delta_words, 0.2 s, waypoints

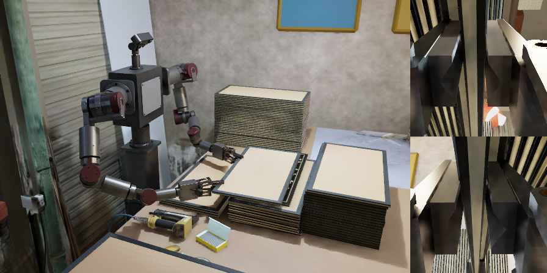R 73 795 1523, 95 -1 32, 1 100 0, 11. L 192 793 1816, 68 -1 -73, -2 -100 0, 12. Camera 932, 0 34 94, 100 0 0

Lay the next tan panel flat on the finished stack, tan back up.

R right 5 up 2 tipaway 0 close 11 L right 8 up 2 near 2 tipaway 0 close 12
